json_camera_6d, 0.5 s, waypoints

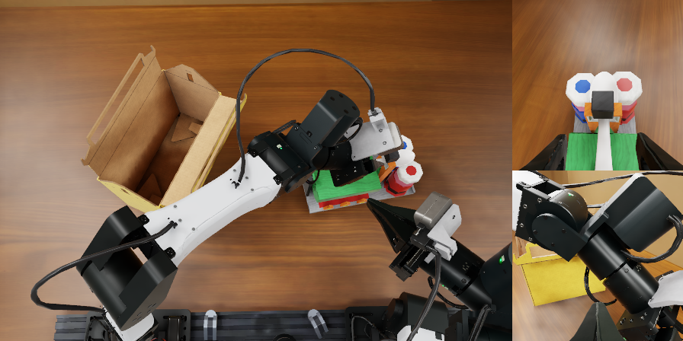R 162 49 593, -71 -60 37, 69 -69 21, 0. L 205 -32 765, 78 -2 63, 22 94 -25, 46. Camera 917, 0 -31 -95
{"right": {"position": [0.162, 0.049, 0.593], "rotation": [-0.134, -0.403, -0.905, 0.689, -0.694, 0.207], "gripper": 0.000}, "left": {"position": [0.205, -0.032, 0.765], "rotation": [0.585, -0.339, -0.737, 0.224, 0.941, -0.255], "gripper": 0.046}}

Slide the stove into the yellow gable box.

{"right": {"position": [0.162, 0.049, 0.593], "rotation": [-0.131, -0.402, -0.906, 0.689, -0.695, 0.208], "gripper": 0.000}, "left": {"position": [0.211, -0.030, 0.781], "rotation": [0.593, -0.354, -0.723, 0.213, 0.935, -0.284], "gripper": 0.047}}
